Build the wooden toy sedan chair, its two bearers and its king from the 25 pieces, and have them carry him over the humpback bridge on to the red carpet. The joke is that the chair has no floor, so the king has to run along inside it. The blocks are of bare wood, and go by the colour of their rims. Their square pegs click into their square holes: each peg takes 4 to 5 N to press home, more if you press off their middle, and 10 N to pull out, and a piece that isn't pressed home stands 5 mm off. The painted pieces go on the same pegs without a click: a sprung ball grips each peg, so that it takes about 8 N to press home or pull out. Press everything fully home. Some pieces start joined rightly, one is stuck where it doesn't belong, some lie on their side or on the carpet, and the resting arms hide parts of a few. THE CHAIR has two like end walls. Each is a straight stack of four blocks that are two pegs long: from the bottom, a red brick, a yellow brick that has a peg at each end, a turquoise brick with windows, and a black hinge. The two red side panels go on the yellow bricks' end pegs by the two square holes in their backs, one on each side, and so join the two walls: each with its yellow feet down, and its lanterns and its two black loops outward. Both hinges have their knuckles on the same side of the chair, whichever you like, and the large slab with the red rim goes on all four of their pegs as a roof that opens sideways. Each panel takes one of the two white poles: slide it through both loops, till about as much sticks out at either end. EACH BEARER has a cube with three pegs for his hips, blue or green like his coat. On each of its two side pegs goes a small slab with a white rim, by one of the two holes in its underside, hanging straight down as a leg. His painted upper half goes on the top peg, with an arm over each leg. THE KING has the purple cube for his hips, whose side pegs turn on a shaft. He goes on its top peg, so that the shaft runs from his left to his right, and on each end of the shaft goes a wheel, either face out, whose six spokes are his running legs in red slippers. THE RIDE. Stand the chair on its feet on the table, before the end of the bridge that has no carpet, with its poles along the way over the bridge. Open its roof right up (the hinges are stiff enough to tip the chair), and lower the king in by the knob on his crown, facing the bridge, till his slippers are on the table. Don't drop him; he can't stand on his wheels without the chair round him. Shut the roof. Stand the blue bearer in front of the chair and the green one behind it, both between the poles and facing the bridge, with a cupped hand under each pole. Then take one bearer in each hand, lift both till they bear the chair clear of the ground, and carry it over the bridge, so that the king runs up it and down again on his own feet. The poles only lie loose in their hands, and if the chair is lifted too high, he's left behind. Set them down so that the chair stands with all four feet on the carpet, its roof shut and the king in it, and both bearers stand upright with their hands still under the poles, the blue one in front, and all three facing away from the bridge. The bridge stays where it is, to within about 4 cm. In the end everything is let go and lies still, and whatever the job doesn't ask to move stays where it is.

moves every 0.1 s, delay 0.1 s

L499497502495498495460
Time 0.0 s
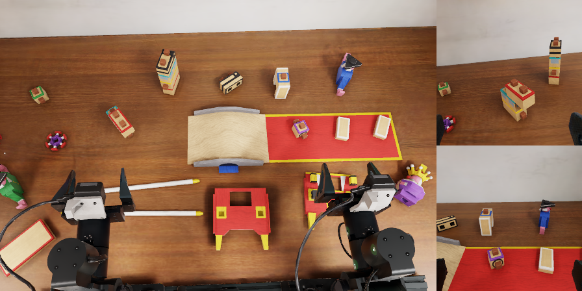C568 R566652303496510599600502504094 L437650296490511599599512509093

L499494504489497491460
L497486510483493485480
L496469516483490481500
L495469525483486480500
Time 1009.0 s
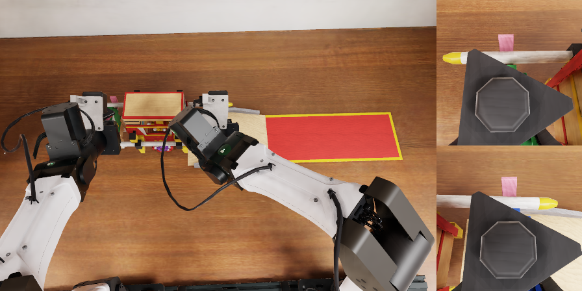C568 R498667333498571571600499503030 L433666330502571571600498500030

R511491502 L503494499501496502490
R511491502 L502495499501496502490
R511491502 L502495499501496502490
R511491502 L502495499501496502490
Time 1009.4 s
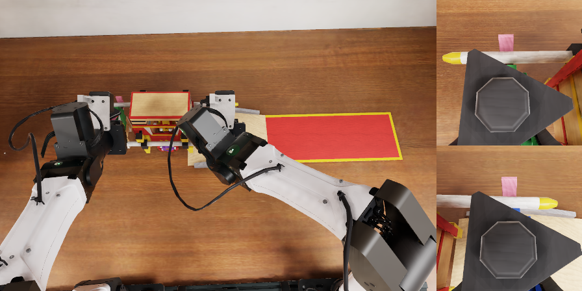C568 R501667333498571571600499503030 L437666330502571571600498500030

R511491502 L503495499501496502490
R511491502 L503495500501496502490
R511491502 L503495500501496503490
R511491502 L502495500501496503490
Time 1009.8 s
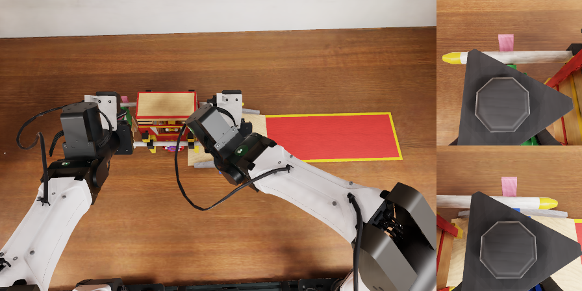C568 R505667333498571571600499503030 L440666330502571571600498500030

R511491502 L502494500501496502490
R510491502 L501494500501496502490
R510491502 L501493500501496502490
R510491502 L501493500501496503490
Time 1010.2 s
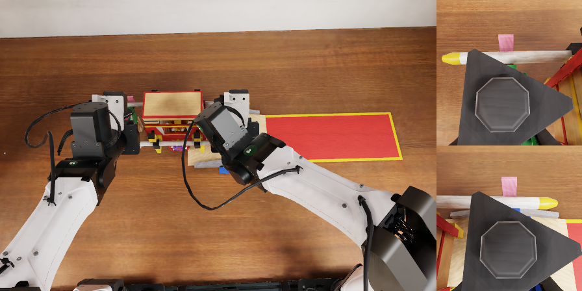C568 R508667333498571571600499503030 L444666330502571571600497500030

R511491502 L501493500501496503490
R511492502 L501492501501496503490
R511492502 L501491501501496503490
R511492502 L501490502502495503490
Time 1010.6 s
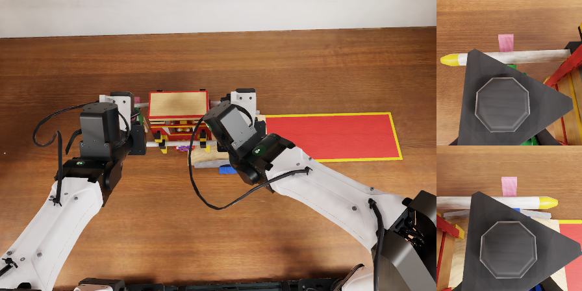C568 R512666333498571571600500503030 L448666330502571570600497499030

R512492502 L501489503502495503490
R512492502 L500489503502495503490
R508492502 L496489504502495503490
R508493502 L496489504502495503490
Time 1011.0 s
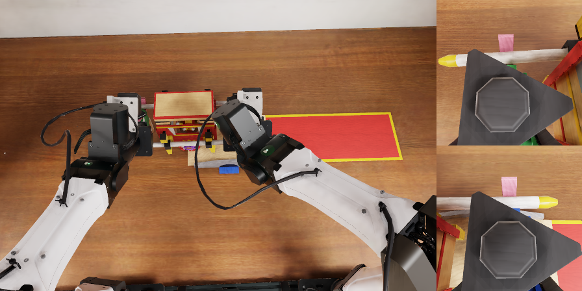C568 R515665333498571570600500504030 L451666330503571570600497499030

R509493502 L497488505502495503490
R509493502 L497488505502496503490
R510493502 L497487506503496503490
R510493502 L498486507503495503490
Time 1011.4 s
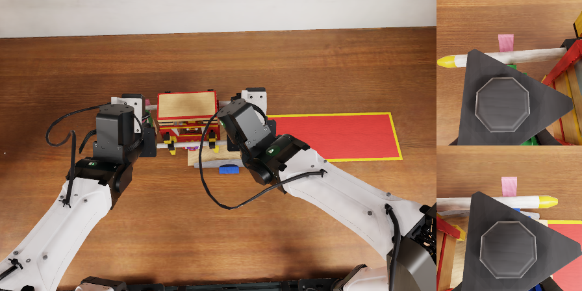C568 R516665333497571570600500504030 L453666329503572569600497499030

R509493502 L497486507503495503490
R506493502 L494486508503495503490
R504493502 L491486508503495503490
R504494502 L491486508503495503490
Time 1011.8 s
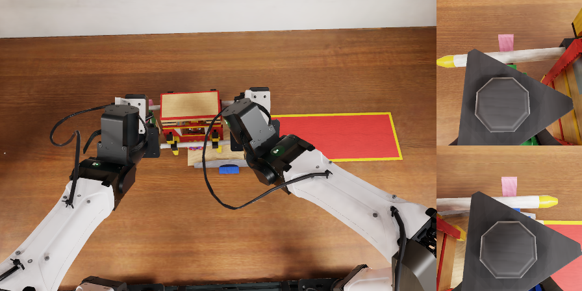C568 R518665333497571570600500504030 L455666329503572569600496499030

R504494502 L491486508503495504490
R504494502 L491486508503495504490
R504494502 L491486509503496504490
R504494502 L491486509503496503490
R503494502 L490486509503496503490
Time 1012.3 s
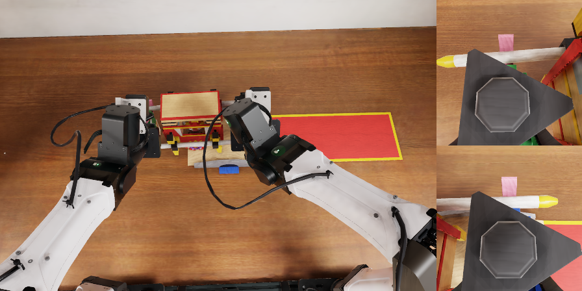C568 R518665333497571570600501504030 L455666329503572569600497499030

R503496502 L490486509503496503490
R503497502 L490486509503496504490
R503497502 L490486509503495504490
R503497502 L490486509503495504490
R503497502 L490486509503496503490
R502497502 L490486509503496504490
R502498501 L490486509503496504490
R502498501 L490486509503496504490
R502498501 L490486509503496504490
R502498501 L490486509503496504490
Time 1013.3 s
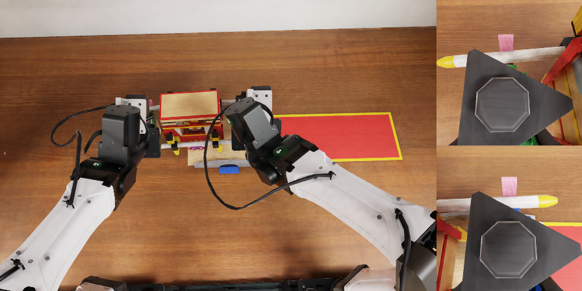C568 R518664334496570571600501504030 L455666329503572569600496499030

R502499501 L490487508503496503490
L491492506502496503490
L494496503501497502490
L494498502501498502490
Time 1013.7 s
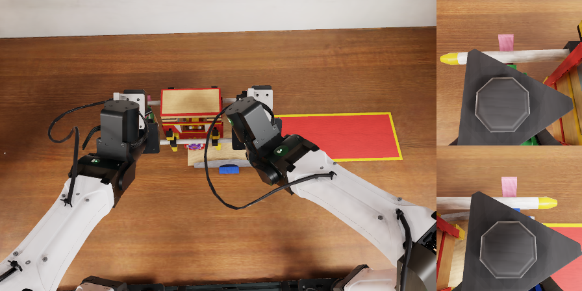C568 R519663334496570571600501504030 L454663330501571571600498501030

L494498502
L495498502
L495498502
L496498502
L496498502
L495498502
L495498502
L495498502
L495498502
